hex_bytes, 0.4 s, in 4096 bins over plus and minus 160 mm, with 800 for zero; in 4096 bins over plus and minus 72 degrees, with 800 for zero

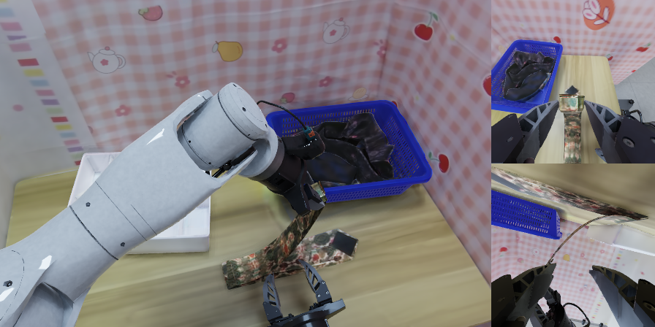R 77 683 296, -27 0 96, -94 23 -26, 60. L 119 552 384, 60 79 16, 26 -1 -96, 40. Camera 800, 0 78 63, 100 0 0

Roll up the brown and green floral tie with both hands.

7F283382B8038018023BD8008008008008008009EB
